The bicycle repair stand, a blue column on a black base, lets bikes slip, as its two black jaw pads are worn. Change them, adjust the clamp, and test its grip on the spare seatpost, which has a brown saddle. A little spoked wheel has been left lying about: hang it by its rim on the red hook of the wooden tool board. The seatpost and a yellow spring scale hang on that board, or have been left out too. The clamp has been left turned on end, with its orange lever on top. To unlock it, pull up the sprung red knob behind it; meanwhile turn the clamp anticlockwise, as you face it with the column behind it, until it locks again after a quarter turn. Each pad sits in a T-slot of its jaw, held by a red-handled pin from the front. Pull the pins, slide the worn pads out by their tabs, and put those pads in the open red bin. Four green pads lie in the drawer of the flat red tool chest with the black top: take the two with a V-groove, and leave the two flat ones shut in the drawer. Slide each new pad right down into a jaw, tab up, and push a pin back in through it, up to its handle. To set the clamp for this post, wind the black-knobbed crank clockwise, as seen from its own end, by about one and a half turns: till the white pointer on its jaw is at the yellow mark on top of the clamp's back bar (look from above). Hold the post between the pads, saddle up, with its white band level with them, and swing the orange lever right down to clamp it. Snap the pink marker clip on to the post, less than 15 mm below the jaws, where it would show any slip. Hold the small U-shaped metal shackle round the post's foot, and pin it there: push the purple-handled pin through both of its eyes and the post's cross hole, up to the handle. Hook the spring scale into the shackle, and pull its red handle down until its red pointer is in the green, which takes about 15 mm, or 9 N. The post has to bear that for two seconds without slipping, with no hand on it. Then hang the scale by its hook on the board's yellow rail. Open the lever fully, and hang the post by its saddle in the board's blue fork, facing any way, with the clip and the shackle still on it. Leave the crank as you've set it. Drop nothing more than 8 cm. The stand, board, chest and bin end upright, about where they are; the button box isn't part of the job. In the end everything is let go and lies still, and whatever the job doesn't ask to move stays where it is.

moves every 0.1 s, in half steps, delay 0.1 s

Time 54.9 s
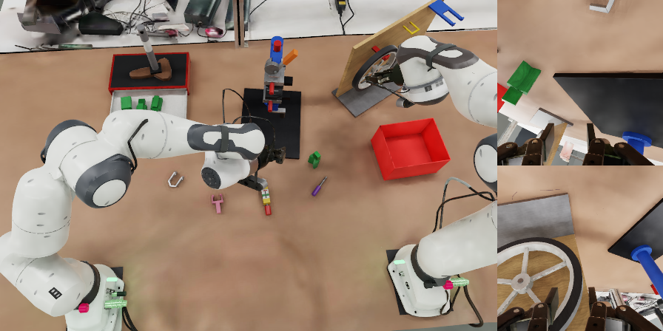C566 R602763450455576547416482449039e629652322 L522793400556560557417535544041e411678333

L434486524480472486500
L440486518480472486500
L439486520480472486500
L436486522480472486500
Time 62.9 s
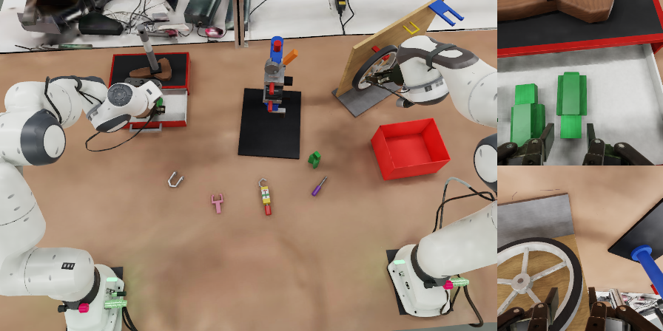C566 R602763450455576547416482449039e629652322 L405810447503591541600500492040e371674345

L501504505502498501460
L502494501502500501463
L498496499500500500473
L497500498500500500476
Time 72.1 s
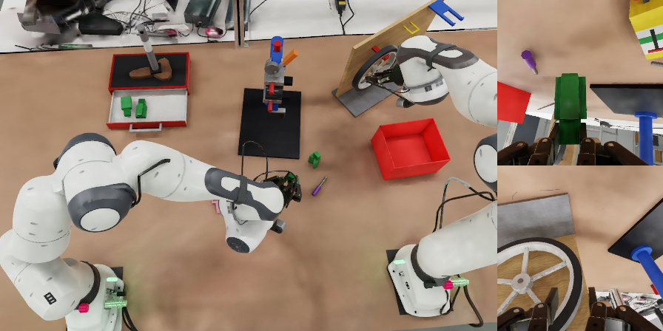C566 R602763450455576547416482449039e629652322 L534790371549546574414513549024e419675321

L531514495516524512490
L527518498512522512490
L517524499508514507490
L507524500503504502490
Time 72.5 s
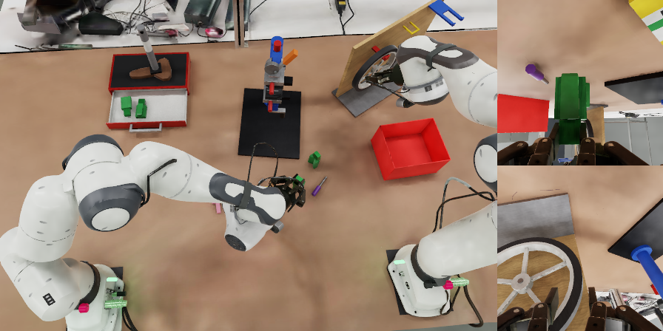C566 R602763450455576547416482449039e629652322 L540794370557543570423500563024e422679322

L503522499
L504516498
L503514499
L500514500
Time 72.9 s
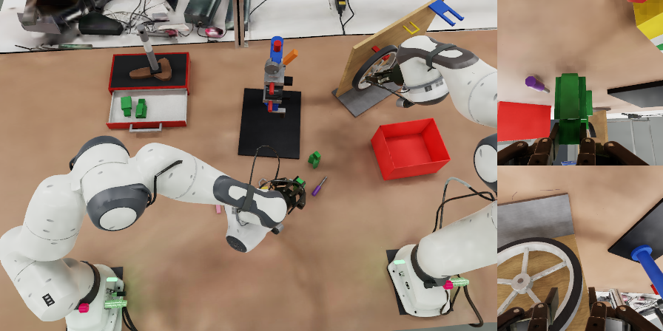C566 R602763450455576547416482449039e629652322 L541798369557543570423499564024e424682323

L500508500
L502506501
L502510501
L503510499
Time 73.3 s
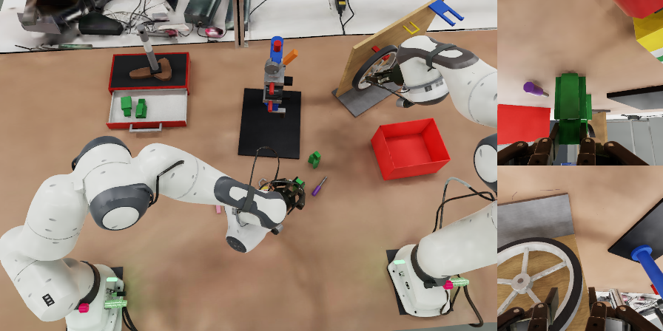C566 R602763450455576547416482449039e629652322 L540800370557543570423499564024e425683324

L503506499
L499506497
L499506497
L499506497
L499506497
L499506497
L499504497
L499504497
L499504497
L499506497
L499504497
L499504497
L499504497
R498496499504496498500 L499504497499502502516
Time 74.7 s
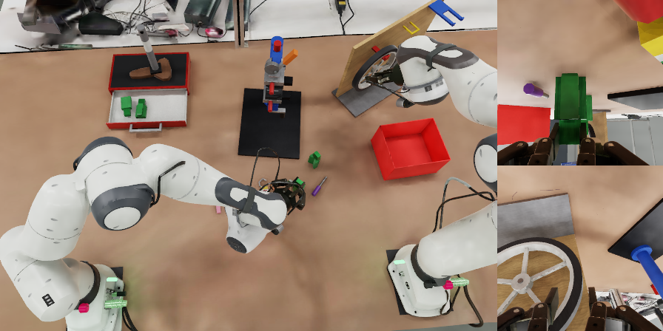C566 R602763450455576547416482449039e629652322 L541800370557542570423499564024e425683324

R495492497508490495500 L499504497499502502516
R485484493513480494500 L499504497499502502516
R480480490518472490500 L501496503501500498509
R478478489520470491500 L494492494
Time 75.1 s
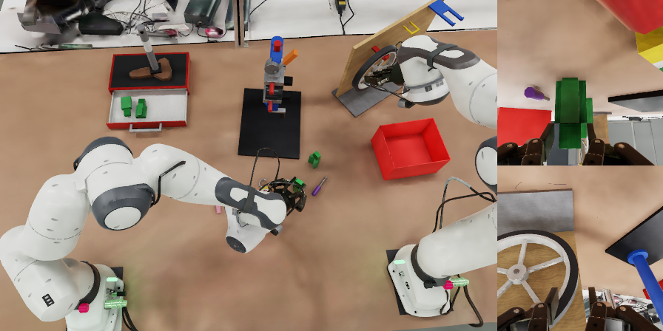C566 R600761450453574548422491438039e629652321 L541801369558543570423499564040e425683324

R478478489520472491500 L486488485
R477478491519472488500 L474476470
R477476491519470488500 L466468463499498497500
R477478488519470488500 L465466472495492490490
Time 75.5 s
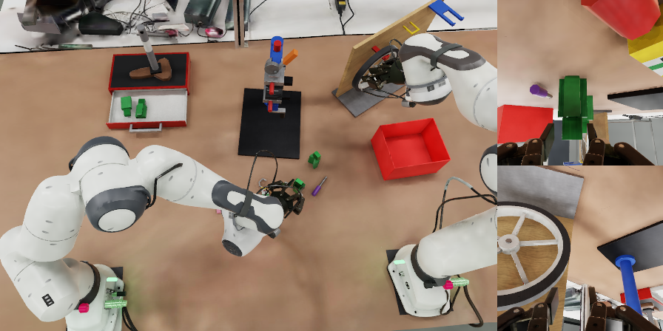C566 R596757448449572548437508422039e629651317 L538799365558542569424499565041e424680322

R481478489519470488500 L472468485493488484490
R481478489519470488500 L480470502489484479492
R478478489518470490500 L485470510487482476500
R480478490518470490500 L489468514486482473500
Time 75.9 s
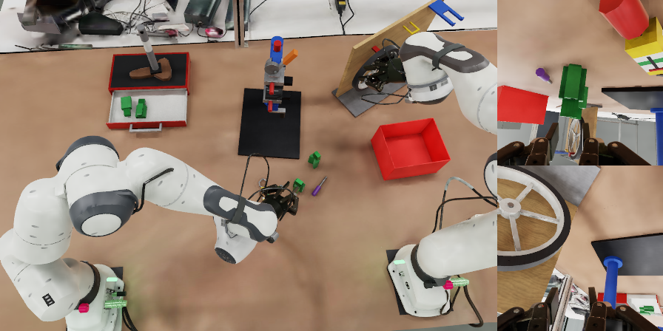C566 R591752446445570546458525413039e630650314 L533792363557540572419514556030e420674319

R480478490519470488500 L489470514486480473500
R477476491521470489500 L486470515486480473500
R476478490521470489500 L488470516484480472500
R477478491519470488500 L488470516485480470500
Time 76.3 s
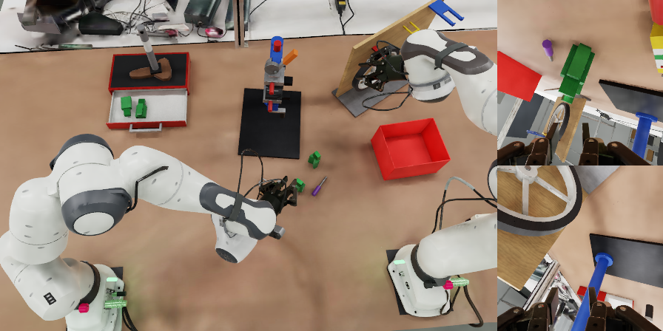C566 R586747444441568544481541411039e631650312 L531786367554536576417537541030e418672319

R479476492519470488500 L488470516486480473500
R475474492520470491500 L490470513486480473500
R475478492520472491500 L489468514484480472500
R471478494522472490500 L488470516487480471500
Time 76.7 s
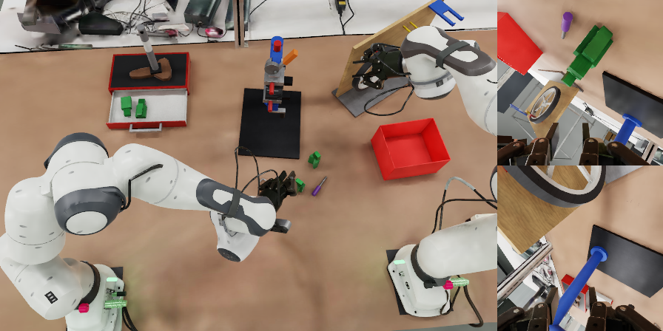C566 R581742443437567540505555417039e631649310 L530780370550534580423559523030e415670319

R470476496522472490500 L486472515487482471500
R468474495521472492500 L487472513487482471500
R471476494522472490500 L489468514487482471500
R468474495524472491500 L490468517487482471500
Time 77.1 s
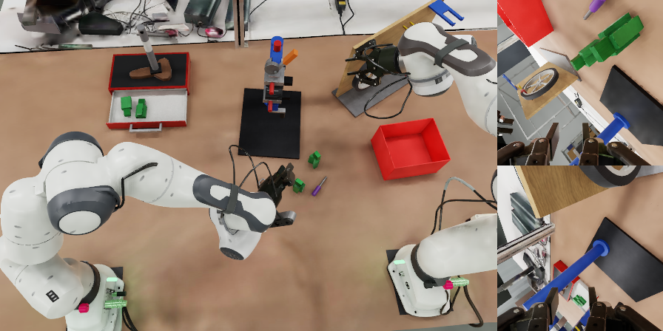C566 R575737442434565538526567431039e631649309 L528774373545531583436576506030e413669318

R465474496523472493500 L489472514487482471500
R465474496523472493500 L488472516488482469500
R467476497524472491500 L489470514488482469500
R480488498512484496500 L493482508494490483500
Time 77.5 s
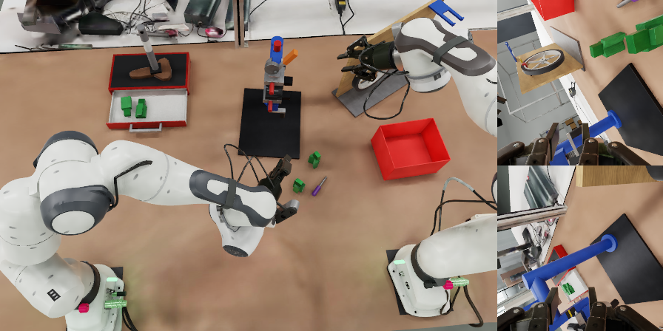C566 R568732441431563536544576452039e631649308 L526768377541530586455589491030e412667318

R496498500 L496494502
R503504502
hold
hold
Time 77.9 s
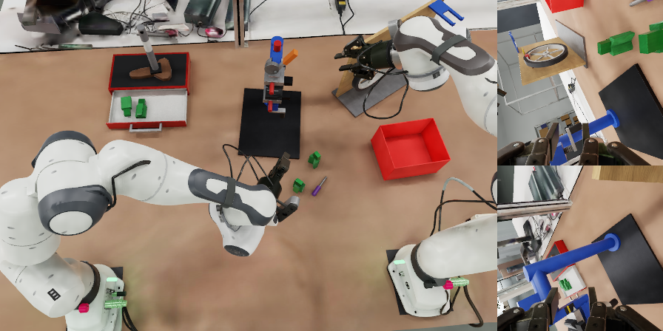C566 R566731440430562535546577456039e630649309 L525767378540529587460591488030e411667318

hold
R487490499510488495500 L496486507495494485500
R472478497521476492500 L492476514489486472500
R463472496524472491500 L491468515489482468500
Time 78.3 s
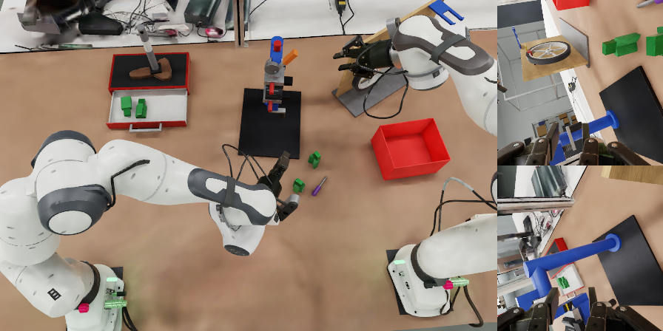C566 R564729440429562533551578463039e630649309 L525765379539528588467593484030e411666318

R467478497524474491500 L492472514491482469500
R468478499523474493500 L492474514491484469500
R466476498523472493500 L491474515488484469500
R468478499524472491500 L490470517488484469500
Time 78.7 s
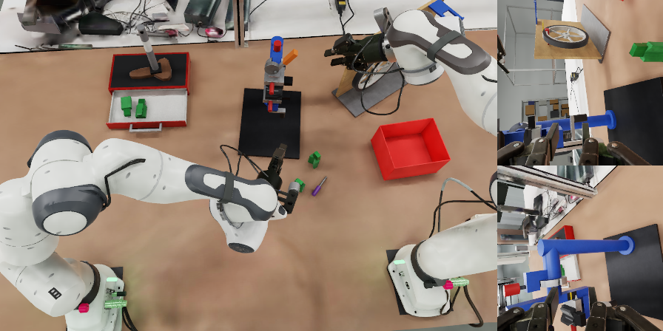C566 R557724439427561530561578490039e629649309 L523759382534526590494596474030e409665317

R469478500524474491500 L492472514489484468500
R469480498525474494500 L490474513489484468500
R471482499525472494500 L489474514491482469500
R473484502525474494500 L491472515491484469500
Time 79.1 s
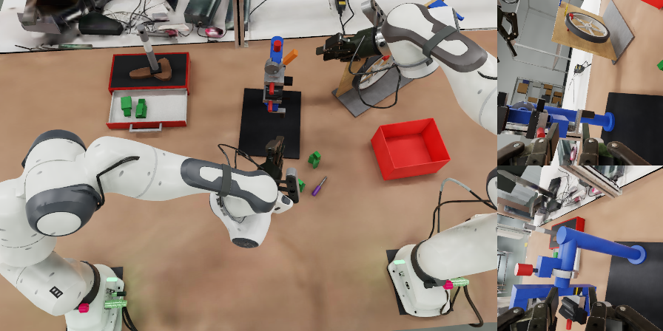C566 R550719439425560526565574517039e628650311 L521753386529526592521592468030e407664317

R474484505525474494500 L492474514491484469500
R475488503526474495500 L491474515492484467500
R477490503526474495500 L491470515492484467500
R476490504525474497500 L493474512492486467500
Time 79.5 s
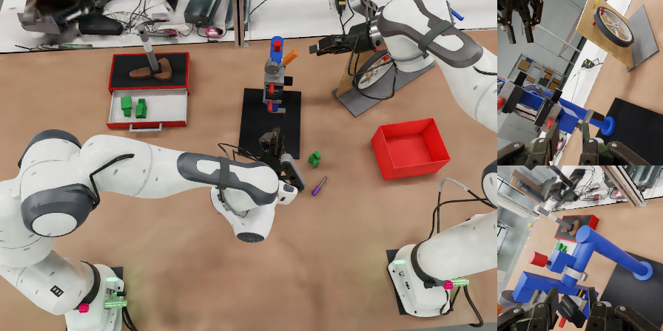C566 R545716439423559522562565544039e627650314 L520747389525525594547582466030e406663316

R475488503527474498500 L490474513492484467500
R477490507527474498500 L491472515493484465500
R478490505527476498500 L492472514495484466500
R476488504527474498500 L492472514495486466500
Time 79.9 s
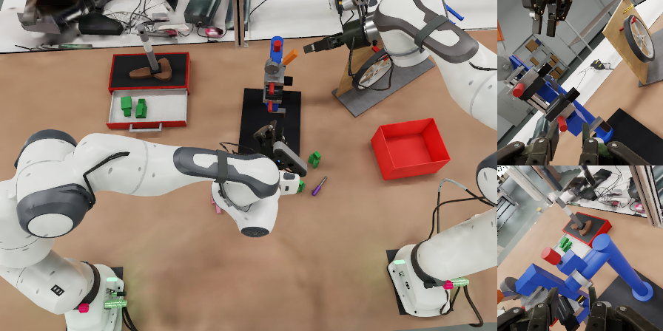C566 R540714440420558519553551568039e626651317 L518741392520524595570565469030e405662316

R476490504525474497500 L490474513493486468500
R476490504525474497500 L489474514493486468500
R477490507525474497500 L491474515493484465500
R476490504527474498500 L492474514493484465500
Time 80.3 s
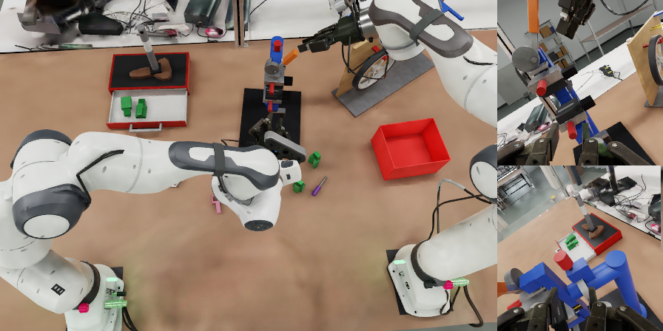C566 R535712441419557514539534586039e624652320 L516736396516524596587543475030e403661315

R478490505528474496500 L492472514493486468500
R486496503515486498500 L494484506497492482500
R487494502511488497500 L494488506496492484500
R489494503515484498500 L496488507496490479500
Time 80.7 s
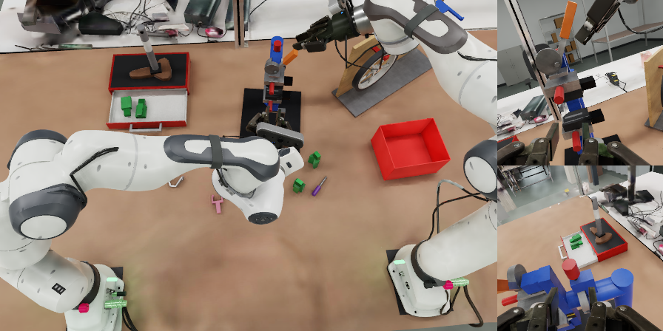C566 R531711442418557511526519595039e623653323 L515731398512524596595524482030e402660315

R486492503515484498500 L496482511496490479500
R492498502510492499500 L498492503497496489500
R493498500507494500500 L497494501498496492500
R492496502510490499500 L496490502498494487500
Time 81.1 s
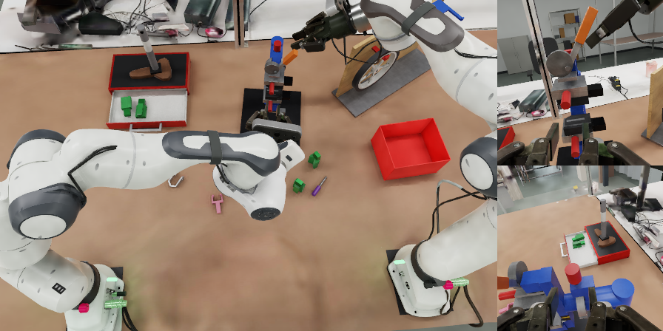C566 R529710442418557508517510598039e622654325 L514728400510525596598512487030e402660315

R489494503513488498500 L496486507498494485500
R489496503513488498500 L496488507495494485500
R492496502510492499500 L495492504496494488500
R496498500 L499494502499498495500
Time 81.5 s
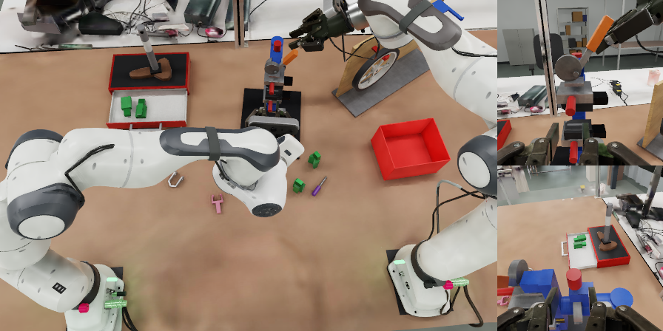C566 R527709442418557507509501600039e621654326 L513726401508526596600501492030e402660315

hold
hold
hold
hold
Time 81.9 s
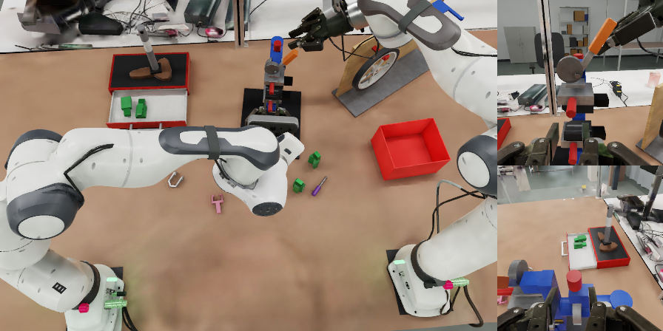C566 R527709442418557507508500600039e621654326 L513726401508526596600500492030e402660315

R486508501 L500498512
R473514502 L501498522
R460520504501498503500 L503498534
R462518505 L504502535
R474512505 L504502528
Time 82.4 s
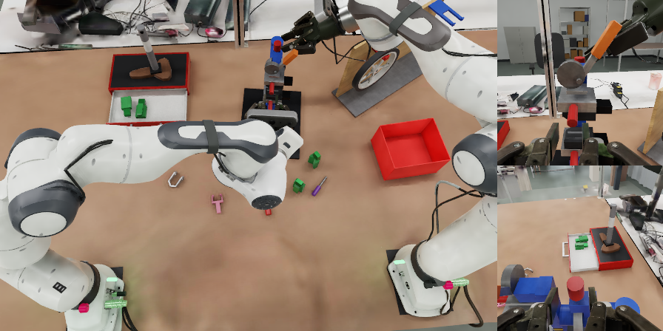C566 R521712442418557506507500600039e619655328 L513725406508526596600500492030e402661316

R479508504 L504500521
R481508500 L504498516
R481510500 L505500515
R487508499 L504502512
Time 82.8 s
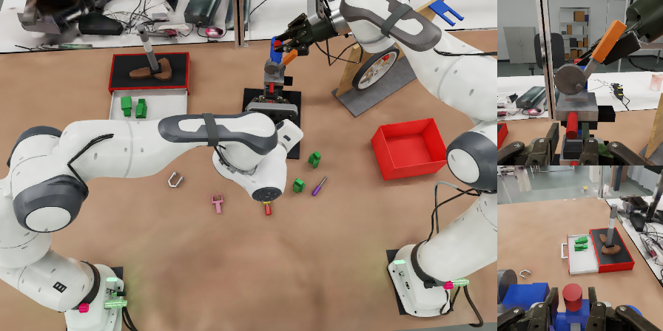C566 R517714443418557506507500600038e617657330 L513725410508526596600500492030e402662318

R491502499 L504502512
L503500514
L504502516
L502502515
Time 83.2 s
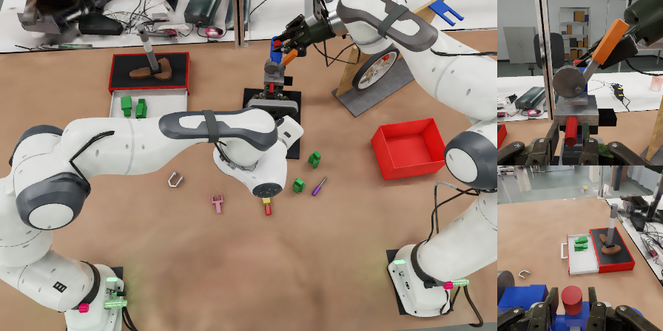C566 R516715443418557506507500600038e617657331 L514725413508526596600500492030e402663319

R498498499500500500462 L502502508499498502471
R498498499500500500462 L502500504499498502471
R498498499500500500465 L503500499500500500474
R502500501500500500475 L503502499500500500483
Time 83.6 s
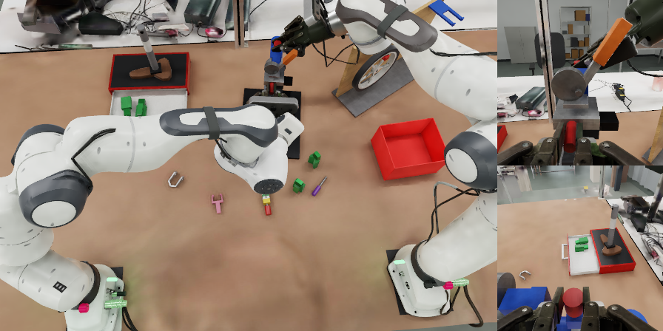C566 R516715443418556506507500600024e617657331 L514725415507526596600500493015e403663320

R502500501500500500478 L501502498500500500487
R502500501500500500478 L501502498500500500487
R502500501500500500478 L501502498500500500487
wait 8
R502496501
R502494501
R502486501
R503480499
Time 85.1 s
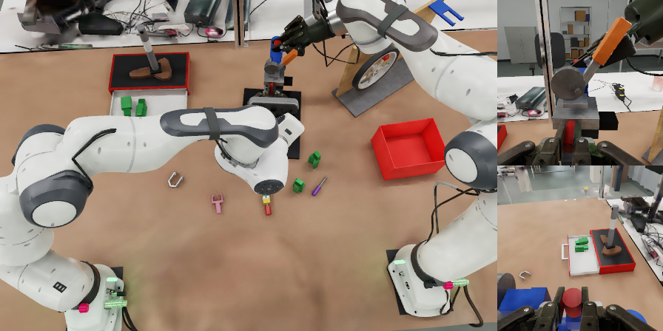C566 R516714443418556506507500600023e617657331 L514725414507526596600500493013e403663320

R502482501
R502492501
L493502500
R502496501 L485504502
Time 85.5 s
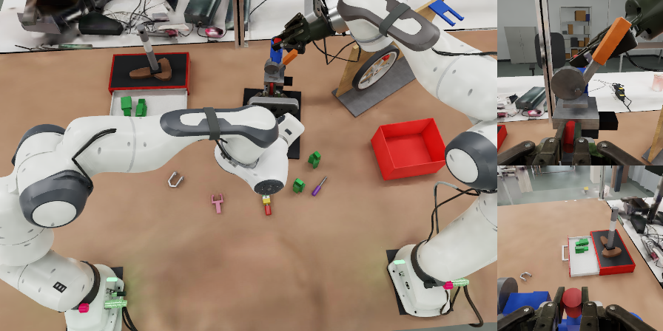C566 R516713443418556506507500600023e617657331 L514725414507526596600500493013e403663320

R502496501 L475508503
R502496501 L465510504
L457514505
L459518506
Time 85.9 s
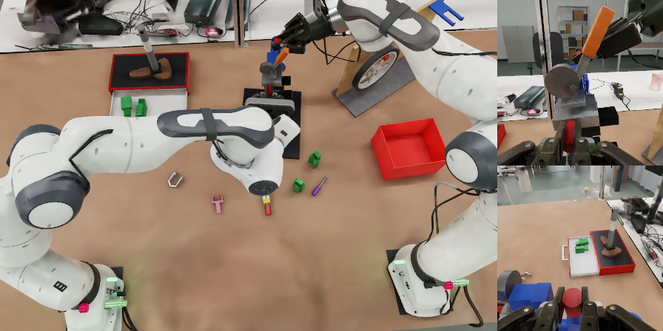C566 R516713443418556506507500600023e617657331 L511727414509526596600500491013e401662319

R502500501 L466522505
R502504501 L472526504
R502504501500502500515 L475530503
R502502501500502500515 L476532504
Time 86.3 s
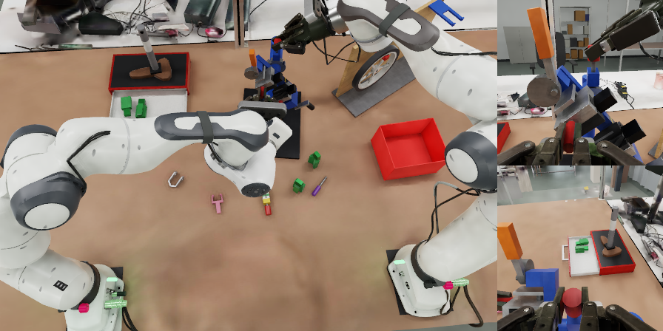C566 R516713443418556506507500600023e617657331 L507731415508525596600500492013e400661319

R502498501500502500515 L482530503
R498498496500500500508 L486528503
R491502492 L492524502
R495502497 L493518503
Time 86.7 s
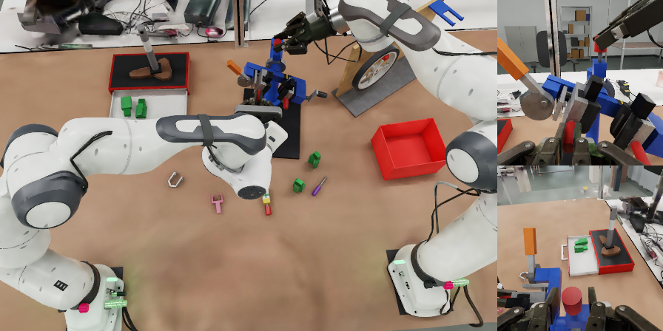C566 R516713443418556506507500600038e617657331 L505735415508525596600500492013e400661319

L496516502
L499516502
L499520502
L499522502
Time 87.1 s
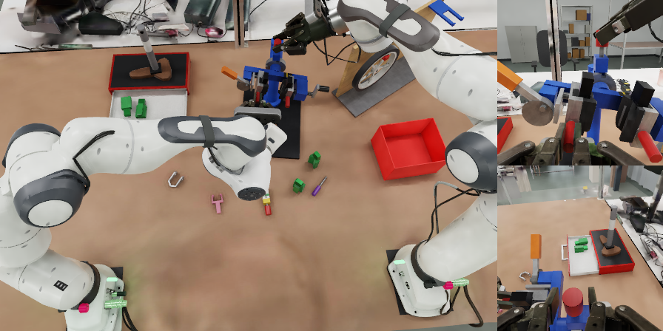C566 R516713443418557506508500600038e617657331 L504737415507525596600500492013e400662320

L499516502
L501506503
L499504502
L499504502
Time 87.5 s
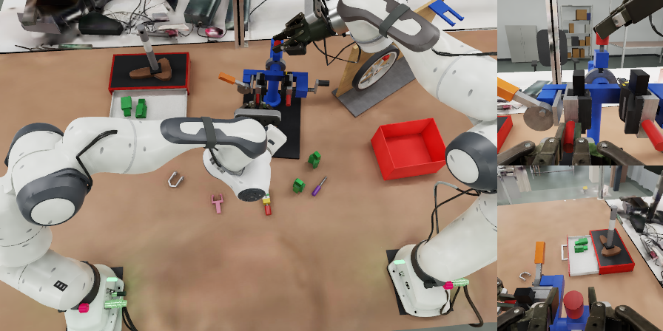C566 R516713443418557506508500600038e617657330 L504739415507525596600500493013e401663321

L499504502
L499504502
L499504502
L499504502
L499504502
L499504502
L499504502
L499504502
L499504502
L499504502
L499504502
R519488500 L498502499
R536476498 L499500495
R549466480499498495500 L498500485
R545468464496496491500 L498500476
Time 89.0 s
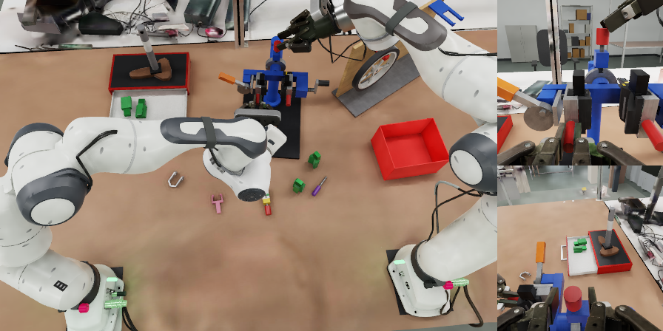C566 R521710442418557507508500600038e619655328 L504739415507526596600500493013e401662320

R517484448496498484500 L496500467
R500500442496498479500 L496500472
R482514440496498476500 L496500476
R481514446497500477500 L496498476
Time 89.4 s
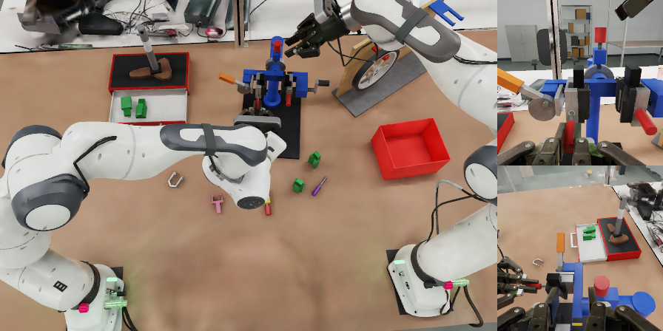C566 R523707431425566503506502600038e622652321 L504739409507526596600500492013e400661318

R493510473499502486500 L496498484
R487514483500502488500 L496496495
R483522485501500487500 L498496503
R476524481499500486500 L497496505
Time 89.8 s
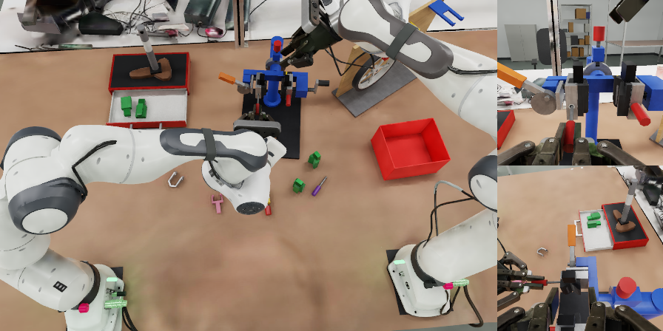C566 R520709425433574503506502600038e621652317 L504740406508526596600500492013e400660317

R480516490502502489500 L497496505
R491514499501500491500 L497496505
R489514503500500493500 L498496503
R487512502501500494500 L497496501
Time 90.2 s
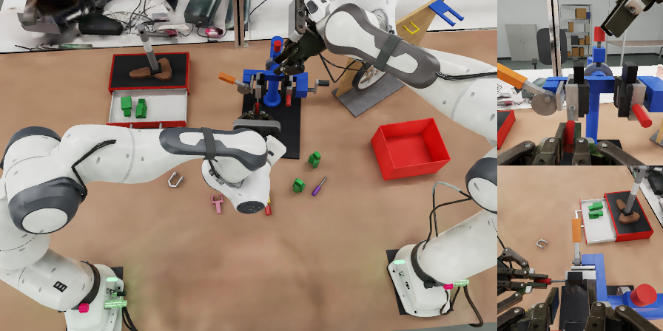C566 R516713422438579503507501600038e620652318 L504739407508526596600500492013e400660317

R490510501501500494500
R491510499
R490512501500500496500
R493510503500502496500
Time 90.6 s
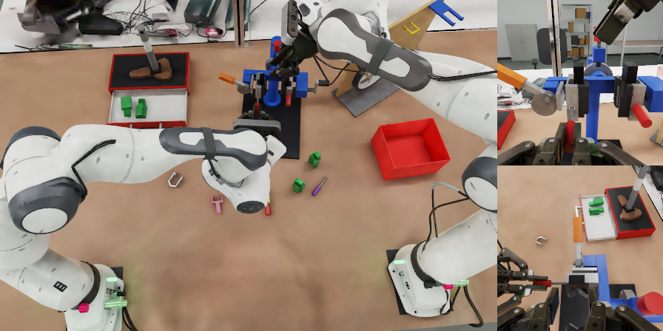C566 R514715421441581504507500600038e618652319 L504739407507526596600500492013e400660317

R495504501
hold
hold
R503500502
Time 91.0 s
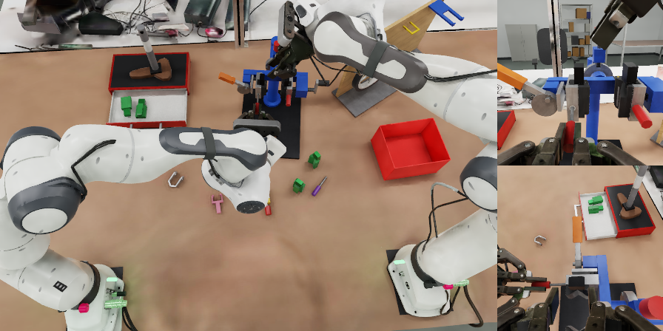C566 R513716421442581504508500600038e618653319 L504739407507526596600500492013e400660317

hold
hold
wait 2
R495510501
R489518503
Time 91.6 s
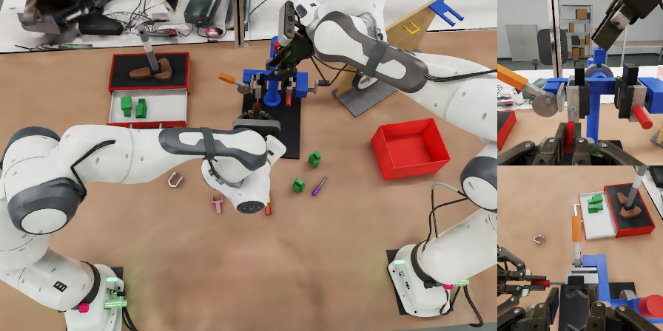C566 R513716422442581504508500600038e618653320 L503739407507526596600500493013e400660317

R479530504
R472536504
R473534502
R477530503
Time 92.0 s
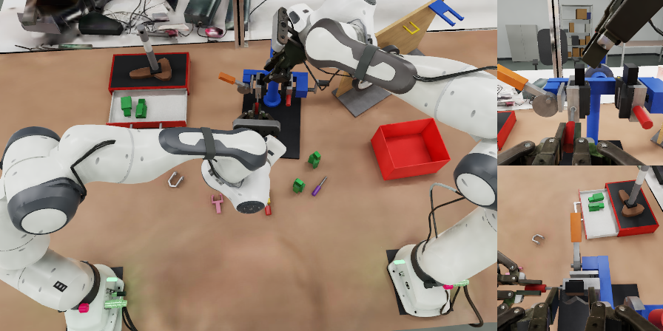C566 R509722422443582504508500600038e616654322 L503739407507526596600500493013e400660317

R483522501
R483520501
R487512502502500501463
R495502501502500501463
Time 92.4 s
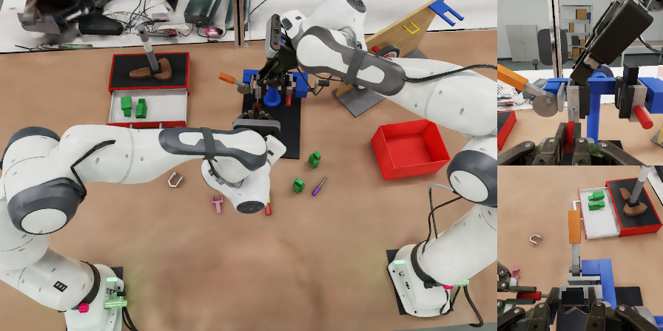C566 R506727422443582504508500600036e614655325 L503739407507526596600500493013e400660317

R500496500500500500466
R502498501500500500475
R502498501500500500476
R500500500500500500476
R500500500
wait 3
R500494500
R500486500
R500470500
